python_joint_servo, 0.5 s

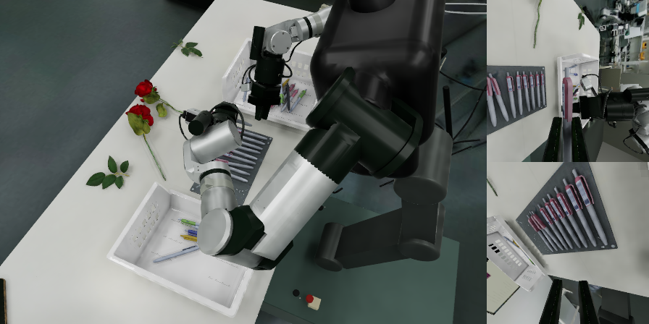R joints -24 -49 31 -107 -71 64 -28, 244 -121 131, -6 55 -83, -51 -73 -45, 18. L joints -42 55 -49 -113 75 32 41, 306 8 235, 18 -80 -58, -2 -59 81, 10. Camera 38 609 1007, 19 -52 -84, -94 -35 0
right.servo_j([-0.420, -0.853, 0.538, -1.861, -1.236, 1.114, -0.486])
right.gripper.move(0.018)
left.servo_j([-0.726, 0.955, -0.848, -1.979, 1.315, 0.563, 0.723])
left.gripper.move(0.010)

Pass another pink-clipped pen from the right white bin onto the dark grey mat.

right.servo_j([-0.232, -0.849, 0.476, -1.857, -0.834, 1.198, -0.005])
right.gripper.move(0.016)
left.gripper.move(0.000)
